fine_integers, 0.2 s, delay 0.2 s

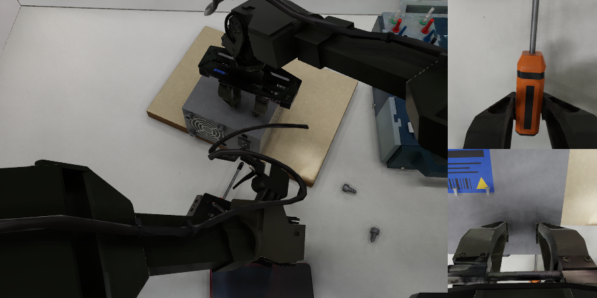R 377 -18 124, 3 2 -100, -44 -90 -3, 29. L 188 42 50, 30 50 -81, -35 -74 -58, 24. Camera 22 -6 677, 44 4 -89, 2 -100 -4
37736,-1840,12422,-30318,7044,-338,2938,18775,4183,5016,-24753,5743,-2483,2365

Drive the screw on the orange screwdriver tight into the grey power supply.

36599,-1936,11023,-30692,6850,100,2980,19116,4742,5396,-28079,6254,-1815,0
